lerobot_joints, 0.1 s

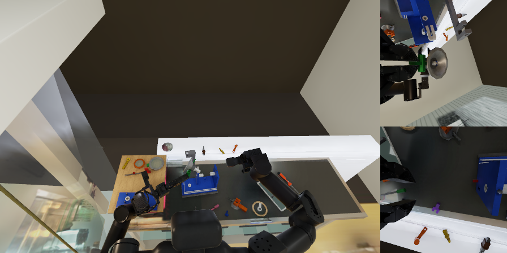R joints -61 -62 56 -107 26 30 87, 528 -346 146, 29 -9 -95, 95 16 27, 39. L joints 2 31 -2 -131 123 40 19, 400 15 270, 49 -87 0, -26 -15 95, 8. Camera -85 24 1179, 68 -4 -73, -3 -100 2
{"right_j1.pos": -60.9, "right_j2.pos": -61.7, "right_j3.pos": 55.7, "right_j4.pos": -106.5, "right_j5.pos": 26.4, "right_j6.pos": 29.6, "right_j7.pos": 87.2, "right_grip.pos": 37, "left_j1.pos": 2.4, "left_j2.pos": 31.1, "left_j3.pos": -1.6, "left_j4.pos": -130.6, "left_j5.pos": 122.6, "left_j6.pos": 39.8, "left_j7.pos": 19.4, "left_grip.pos": 8}

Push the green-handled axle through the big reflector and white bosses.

{"right_j1.pos": -64.1, "right_j2.pos": -56.7, "right_j3.pos": 64.3, "right_j4.pos": -98.0, "right_j5.pos": 38.4, "right_j6.pos": 24.9, "right_j7.pos": 90.1, "right_grip.pos": 38, "left_j1.pos": 2.4, "left_j2.pos": 31.1, "left_j3.pos": -1.6, "left_j4.pos": -130.6, "left_j5.pos": 122.6, "left_j6.pos": 39.8, "left_j7.pos": 19.4, "left_grip.pos": 0}
